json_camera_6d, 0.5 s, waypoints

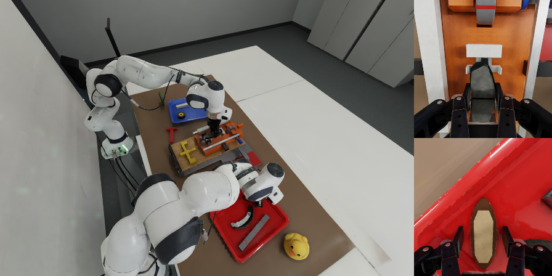R 263 332 932, -1 61 79, -14 78 -61, 56. L 41 -25 1015, 1 60 80, 48 70 -53, 38. Camera 951, 0 -61 -79
{"right": {"position": [0.263, 0.332, 0.932], "rotation": [0.990, 0.120, -0.077, -0.142, 0.783, -0.606], "gripper": 0.056}, "left": {"position": [0.041, -0.025, 1.015], "rotation": [0.878, -0.386, 0.284, 0.479, 0.698, -0.533], "gripper": 0.038}}

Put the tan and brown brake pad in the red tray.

{"right": {"position": [0.262, 0.310, 0.905], "rotation": [0.990, 0.121, -0.076, -0.142, 0.782, -0.607], "gripper": 0.056}, "left": {"position": [0.054, -0.029, 1.018], "rotation": [0.880, -0.381, 0.284, 0.475, 0.701, -0.532], "gripper": 0.000}}
